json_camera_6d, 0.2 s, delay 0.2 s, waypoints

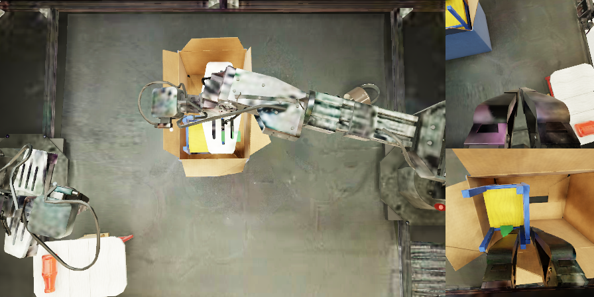R -9 -56 669, -11 9 99, -2 -100 9, 13. L -237 90 586, 48 17 86, -18 98 -9, 0. Camera 848, -1 -10 -99
{"right": {"position": [-0.009, -0.056, 0.669], "rotation": [-0.994, 0.007, -0.107, -0.017, -0.995, 0.093], "gripper": 0.013}, "left": {"position": [-0.237, 0.090, 0.586], "rotation": [0.859, 0.114, -0.499, -0.181, 0.979, -0.089], "gripper": 0.000}}

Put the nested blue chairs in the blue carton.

{"right": {"position": [-0.006, -0.048, 0.717], "rotation": [-0.994, 0.018, -0.106, -0.029, -0.994, 0.103], "gripper": 0.000}, "left": {"position": [-0.237, 0.091, 0.586], "rotation": [0.859, 0.116, -0.498, -0.184, 0.979, -0.089], "gripper": 0.000}}
